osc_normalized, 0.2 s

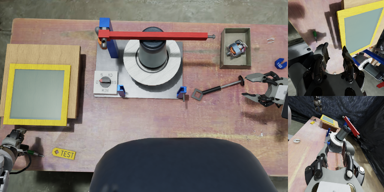R 361 -274 287, 11 99 -6, 89 -7 44, 44. L 198 426 165, 39 9 -92, 91 -19 37, 41. Camera 188 23 1067, 17 0 -98, 3 -100 0

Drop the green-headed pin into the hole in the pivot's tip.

[0.000, 0.000, 0.000, 0.000, 0.000, 0.000, 0.25, -0.110, 0.103, -0.061, -0.023, 0.154, -0.012, 0.34]
